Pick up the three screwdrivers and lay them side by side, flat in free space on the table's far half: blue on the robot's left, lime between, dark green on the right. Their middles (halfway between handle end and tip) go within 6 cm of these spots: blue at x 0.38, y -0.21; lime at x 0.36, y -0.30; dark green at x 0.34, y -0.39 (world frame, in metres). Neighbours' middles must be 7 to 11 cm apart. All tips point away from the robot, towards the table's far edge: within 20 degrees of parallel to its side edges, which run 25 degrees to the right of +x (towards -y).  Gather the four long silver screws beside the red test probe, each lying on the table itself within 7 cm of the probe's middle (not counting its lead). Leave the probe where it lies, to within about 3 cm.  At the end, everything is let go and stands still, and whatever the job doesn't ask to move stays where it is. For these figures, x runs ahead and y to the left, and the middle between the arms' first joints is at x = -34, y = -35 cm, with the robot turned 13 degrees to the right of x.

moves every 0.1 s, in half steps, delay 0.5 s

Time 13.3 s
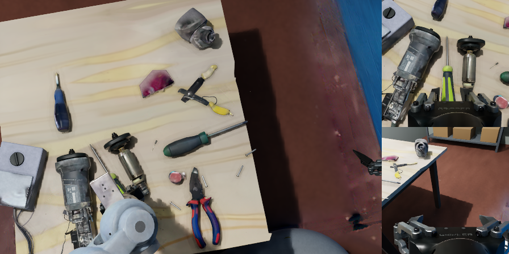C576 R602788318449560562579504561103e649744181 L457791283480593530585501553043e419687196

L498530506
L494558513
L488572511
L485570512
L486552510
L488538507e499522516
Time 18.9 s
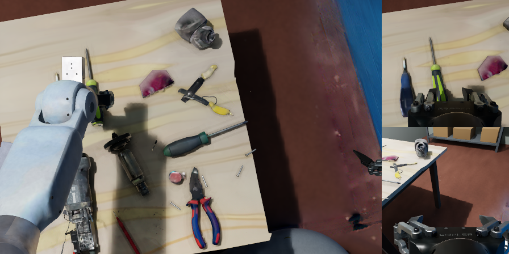C576 R602788318449560562579504561103e649744181 L446786340502593536600501493048e431673235

L580502450499562502500
L580514450497560501500
L582524451499558502500
L573534457500550500500
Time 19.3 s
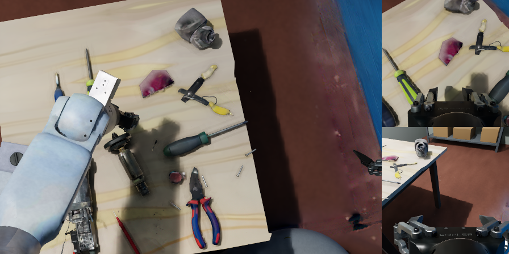C576 R602788318449560562579504561103e649744181 L463785330517593531587501450048e432667232

L562542459498542499500
L532528476497522501500
L512510489497506501500
Le495508497
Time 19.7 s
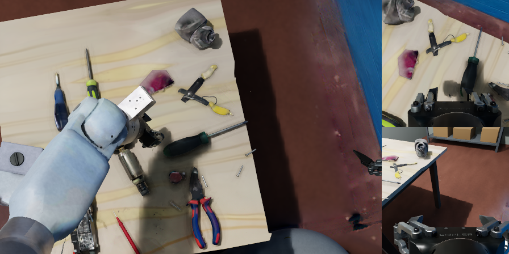C576 R602788318449560562579504561103e649744181 L480786321528594522557502418048e436661237

Le493508496
hold
hold
hold
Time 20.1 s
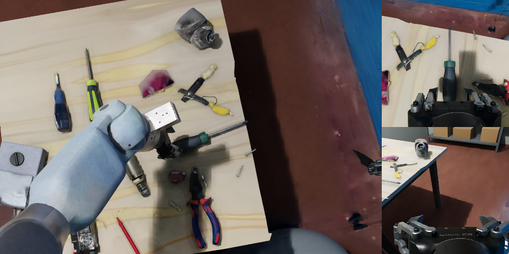C576 R602788318449560562579504561103e649744181 L490792315532594514536502407048e439661242

L511530502
L521558504
L527570503
L526566507
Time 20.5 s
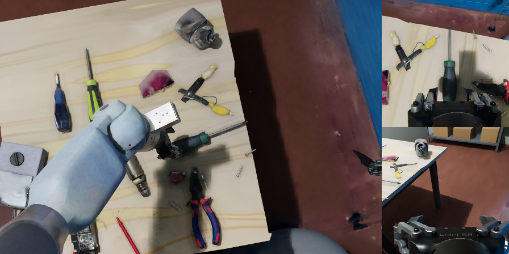C576 R602788318449560562579504561103e649744181 L490792315532594514536501407048e439663242

L519550508e497548519
L514536504e493540510
L507516504501500498460
L501504503501500498460
L501498503500500500464
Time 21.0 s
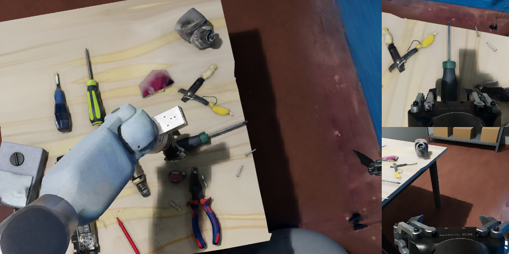C576 R602788318449560562579504561103e649744181 L494802316532594514536502407048e440668247

L499498502500500500466
L501498503500500500465
L501500503500500500465
L501462503
